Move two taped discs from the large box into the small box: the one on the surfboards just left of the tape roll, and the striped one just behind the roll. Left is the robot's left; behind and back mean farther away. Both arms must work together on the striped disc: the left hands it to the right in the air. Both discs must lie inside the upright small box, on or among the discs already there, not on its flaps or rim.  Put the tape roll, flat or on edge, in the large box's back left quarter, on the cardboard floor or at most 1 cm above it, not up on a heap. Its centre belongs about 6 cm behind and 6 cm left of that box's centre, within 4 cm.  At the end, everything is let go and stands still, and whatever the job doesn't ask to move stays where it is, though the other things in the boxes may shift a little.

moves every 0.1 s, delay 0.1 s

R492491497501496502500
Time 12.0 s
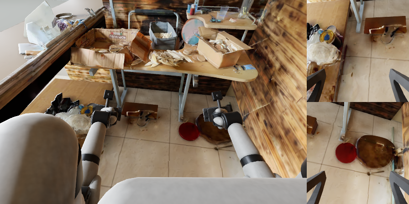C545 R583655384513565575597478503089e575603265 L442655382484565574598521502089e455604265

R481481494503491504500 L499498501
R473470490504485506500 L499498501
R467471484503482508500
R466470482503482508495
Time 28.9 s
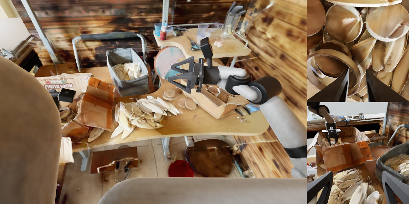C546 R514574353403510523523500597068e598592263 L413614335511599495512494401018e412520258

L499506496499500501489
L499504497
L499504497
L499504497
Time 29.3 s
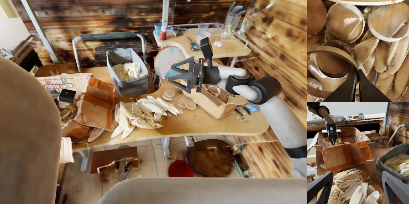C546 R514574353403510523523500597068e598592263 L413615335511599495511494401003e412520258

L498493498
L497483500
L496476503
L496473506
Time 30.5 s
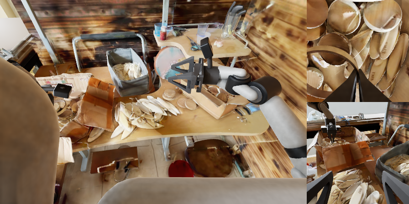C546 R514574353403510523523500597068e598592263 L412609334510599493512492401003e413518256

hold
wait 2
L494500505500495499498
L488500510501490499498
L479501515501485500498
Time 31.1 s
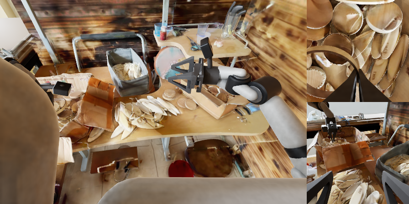C546 R514574353403510523523500597068e598592263 L411607336511599495515493401003e413518257

L479504517501482499498
L478505519502481499498
L478505519502481499498
L478505519502481499498
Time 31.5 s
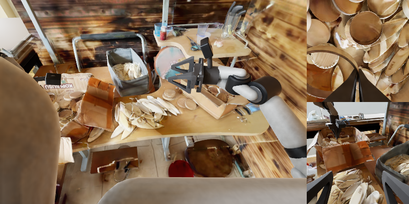C546 R514574353403510523523500597068e598592263 L401607343513599500540495408003e413521261

L478505519502481499498
L479507519502481499498
L480508518502481499498
L485512514501484499498
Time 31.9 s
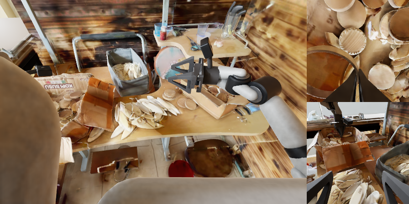C546 R514574353403510523523500597068e598592263 L392607350513599507563497423003e413526267

L490514511501487500498
L493520508501493500498
L494524507
L496526503
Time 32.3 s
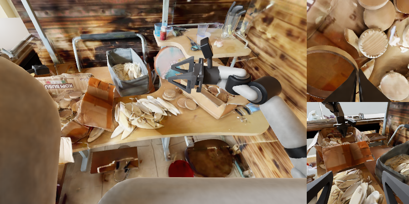C546 R514574353403510523523500597068e598592263 L387612355513599510574497433003e414531272

L499526501
L500516501500500501516
L499507500500500501516
L498502500500500501513
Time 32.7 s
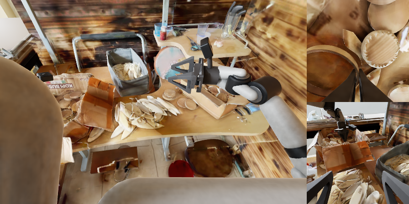C546 R514574353403510523523500597068e598592263 L387619355513599510575496433010e415535274

L498501501
L498502500
L498502500
hold
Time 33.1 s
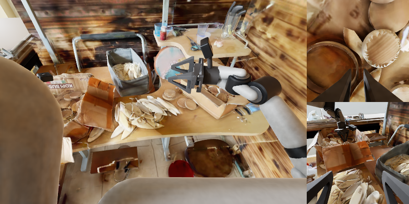C546 R514574353403510523523500597068e598592263 L387619355513599510575497434017e415535274

L499491501500496502500
L499481501501492504500
L504471502503487506500
L507468500503484506500
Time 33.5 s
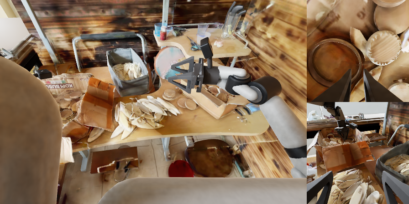C546 R514574353403510523523500597068e598592263 L387615356508599512580501440017e415533274

L517479496502483506525
L525490495502485506525
L522499495501492504514
L518504495500493503523
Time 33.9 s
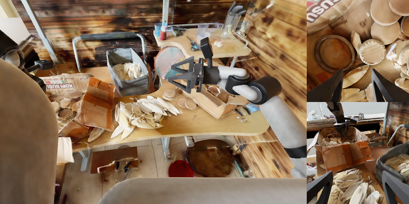C546 R514574353403510523523500597068e598592263 L393607356496598517590511458040e415528271

L516505495500491503522
L517507494500492502513
L517505497501494502500
L509504498500496501500
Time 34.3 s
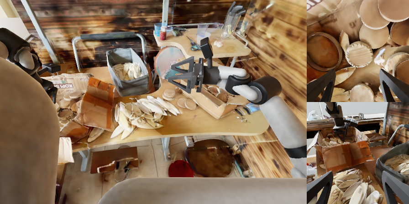C546 R514574353403510523523500597068e598592263 L399609354489598517594516469061e414529271

L505507499
L504508499
L504509499
L503509500
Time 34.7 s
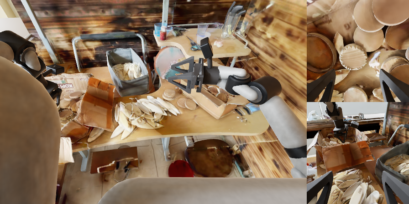C546 R514574353403510523523500597068e598592263 L401611353488598517594516471061e414531272

L503509500
L503508500
L502505500
L501503500
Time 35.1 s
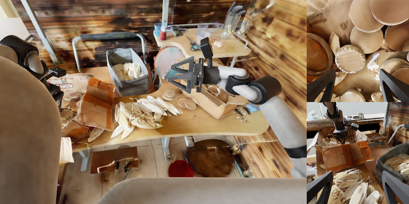C546 R514574353403510523523500597068e598592263 L401613353488598516594516471061e415532273

hold
hold
L499503502
L497505503
L497506504
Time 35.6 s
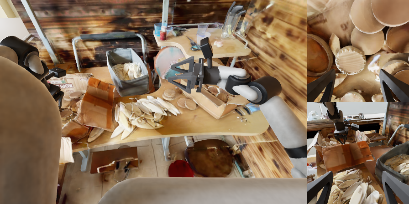C546 R514574352403510523523500597068e598592263 L401614354488598516594516472061e415532273

L498506503
L498506504
L498505503
L500503501
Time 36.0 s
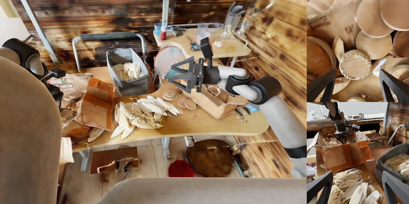C546 R514574352403510523523500597068e598592263 L399616355488598516594517472061e415534274

L502501500
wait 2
L500506501
L500511502
L499514501
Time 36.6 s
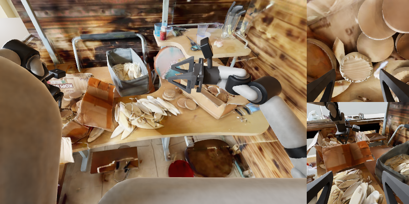C546 R514574353403510523523500597068e598592263 L399617356488598517594516472061e415535275

L499514501
L499507501500499500460
L500502500500499500460
L501502499500500500460
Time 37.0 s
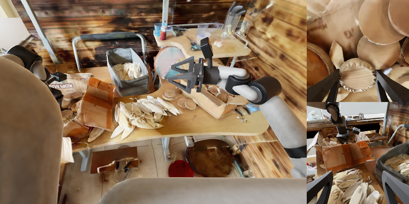C546 R514574352403510523523500597068e598592263 L398621356488598516595516472048e416537276

L501502499500500500460
L500501499499500500460
L500502499499500500460
L501488499
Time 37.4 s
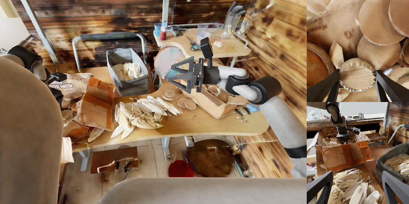C546 R514574352403510523523500597068e598592263 L398621356488598517595516472048e416537276

L503476499
L509460499
L514450497
L512458497
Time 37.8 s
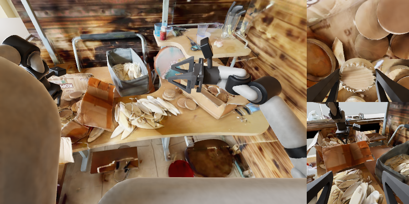C546 R514574353403510523523500597068e598592263 L402612356489598516595515472048e416533275

L507469498
L502485497
L500494499
L499497499
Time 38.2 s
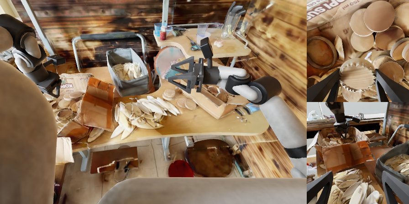C546 R514574352403510523523500597068e598592263 L405602356490598517595515472048e415528273

L498497499
L498497499
L498497499
L499498499
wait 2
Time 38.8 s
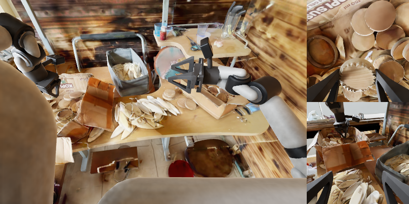C546 R514574352403510523523500597068e598592263 L405601355489598517595515472048e415527272

hold
R495500496503496501500 L507495497500500496490
R490499493506493501500 L515489494501500491490
R485500488509489502500 L522482491501500485490
R483498487511487503500 L526478490501500481490
R489498492507492502500 L515485495501500488490
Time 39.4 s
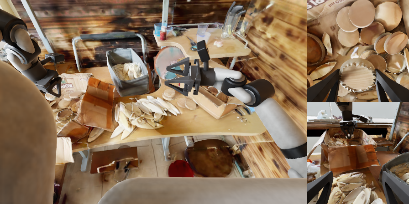C546 R509574349401506512511491599068e597592264 L411598351503599515596501472048e414524269

R489498493507492502500e499497507 L517486496502501489490
R485497489511488503500e496497510 L527483494502501484490
R481499486512486502500 L533481492501501480490
R482498487512487503500 L530481494501500480490
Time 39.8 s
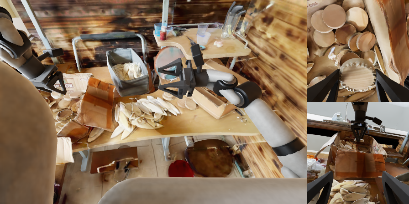C546 R504574344400502498497479598068e595592267 L421592348524596516594482472048e413520265

R485496490510489503500 L533484495502501480490
R489497493507492502500 L534485495502501480490
R495498497504496501500 L535487495501501480490
R498498499 L535489495501500481490
